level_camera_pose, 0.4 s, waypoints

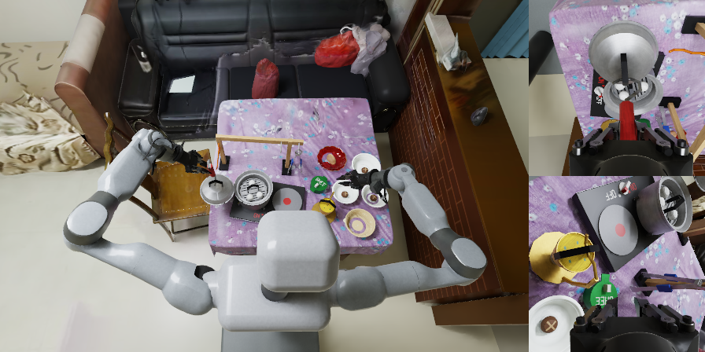R 339 1231 603, -56 77 32, -57 -63 52, 26. L -229 1084 580, 58 81 4, -1 -4 100, 22. Camera 1463, 0 89 46, 100 0 0
R585808401444577532443437552026 L443771395558581504499496600022

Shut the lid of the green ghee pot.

L479770402557582508491496600000
